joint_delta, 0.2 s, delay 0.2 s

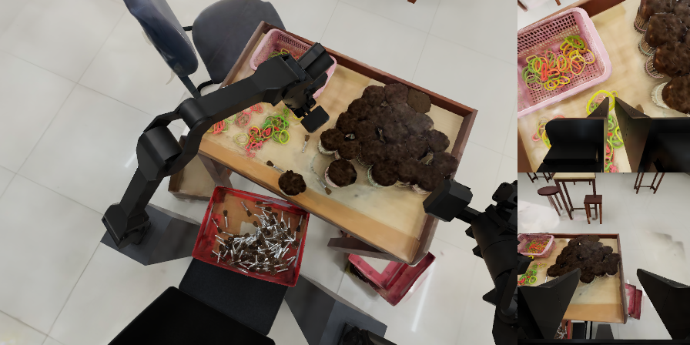R joints 1 69 74 -45 1 0, 349 -307 439, 76 -1 -65, 0 -100 1, 86. L joints -28 132 115 -47 -1 1, 492 57 230, 39 -18 -90, -46 -89 -3, 6. Camera 106 10 921, 22 9 -97, 44 -90 1

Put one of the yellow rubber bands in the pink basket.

L607546612473504490494
